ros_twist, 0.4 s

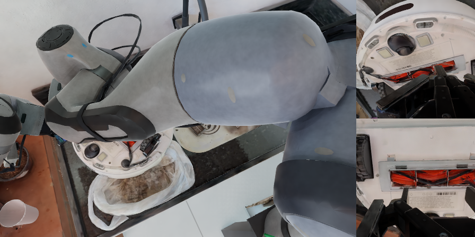R 504 68 310, 0 0 -100, -90 -44 0, 81. L 517 159 314, 3 -46 -89, 100 8 -1, 0. Camera 142 -2 947, 40 -18 -90, -42 -91 0

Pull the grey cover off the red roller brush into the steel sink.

right_twist: {linear: {x: -0.003, y: -0.002, z: -0.049}, angular: {x: 0.02, y: 0.00, z: 0.02}}
right_gripper: {position: 0.082}
left_twist: {linear: {x: 0.000, y: -0.019, z: -0.058}, angular: {x: 0.00, y: 0.00, z: 0.00}}
left_gripper: {position: 0.000}
